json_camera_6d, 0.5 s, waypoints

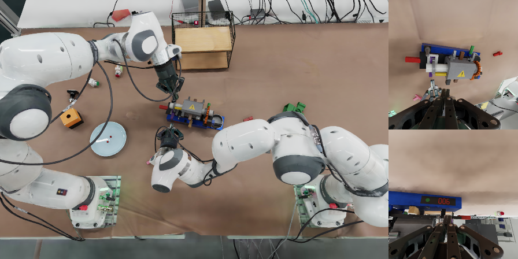R -111 -16 1044, 2 -66 75, -100 2 3, 0. L -80 -146 941, 26 70 67, 96 -11 -26, 0. Camera 1055, -2 -33 -94
{"right": {"position": [-0.111, -0.016, 1.044], "rotation": [0.035, 0.748, 0.663, -0.999, 0.016, 0.035], "gripper": 0.000}, "left": {"position": [-0.080, -0.146, 0.941], "rotation": [0.110, -0.707, 0.698, 0.958, -0.110, -0.263], "gripper": 0.000}}

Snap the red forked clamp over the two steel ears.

{"right": {"position": [-0.117, -0.024, 1.053], "rotation": [0.039, 0.753, 0.657, -0.999, 0.035, 0.020], "gripper": 0.000}, "left": {"position": [-0.036, -0.132, 0.963], "rotation": [0.067, -0.691, 0.720, 0.984, -0.074, -0.162], "gripper": 0.000}}
